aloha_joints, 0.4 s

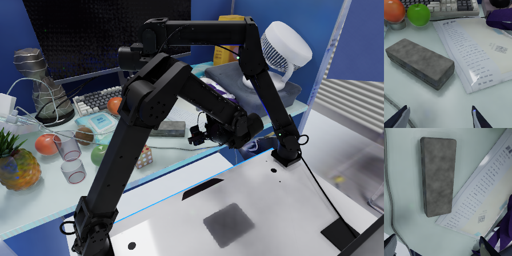R joints 55 122 121 -87 22 -4, 301 -7 166, 32 -21 -92, 78 -49 38, 78. L joints -83 124 82 -39 -69 -80, 202 -91 91, 93 4 -37, 4 -100 -1, 61. Camera -308 239 535, 69 -41 -59, -51 -86 0
[-1.456, 2.161, 1.437, -0.687, -1.205, -1.399, 0.70, 0.952, 2.137, 2.116, -1.522, 0.391, -0.075, 0.89]

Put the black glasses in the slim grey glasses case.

done
